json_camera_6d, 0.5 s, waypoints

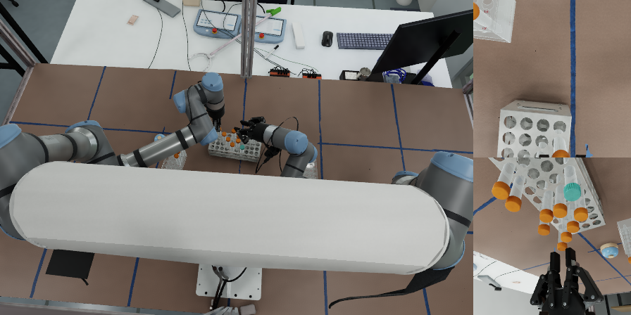R 15 -129 1293, -65 -26 71, -63 70 -32, 36. L -85 -144 1439, 2 45 90, 9 -89 44, 29. Camera 1394, 0 -42 -91
{"right": {"position": [0.015, -0.129, 1.293], "rotation": [0.418, 0.662, 0.621, -0.634, 0.703, -0.323], "gripper": 0.036}, "left": {"position": [-0.085, -0.144, 1.439], "rotation": [-0.996, -0.069, 0.054, 0.085, -0.893, 0.443], "gripper": 0.029}}

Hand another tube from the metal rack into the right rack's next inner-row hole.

{"right": {"position": [0.015, -0.129, 1.293], "rotation": [0.418, 0.662, 0.622, -0.634, 0.703, -0.323], "gripper": 0.036}, "left": {"position": [-0.083, -0.136, 1.452], "rotation": [-0.996, -0.071, 0.054, 0.087, -0.893, 0.442], "gripper": 0.029}}
